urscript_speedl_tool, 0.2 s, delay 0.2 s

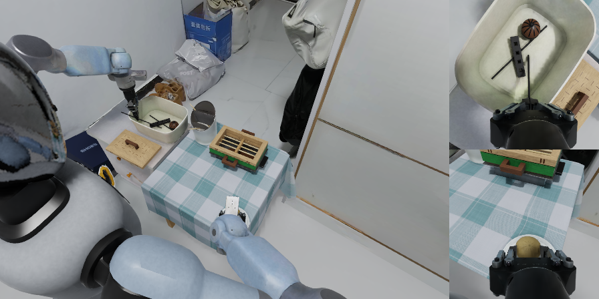R 29 976 468, 7 82 57, 99 0 -13, 46. L -410 918 918, 1 100 -8, 11 -9 -99, 4. Camera 1001, 0 78 62, 100 0 0

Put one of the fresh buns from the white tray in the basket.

speedl(in_tool([0.141, -0.021, -0.005, 0.01, 0.01, -0.06]), a=5) # right
rq_move(159) # right
speedl(in_tool([0.020, 0.008, -0.028, -0.06, 0.35, 0.55]), a=5) # left
rq_move(255) # left
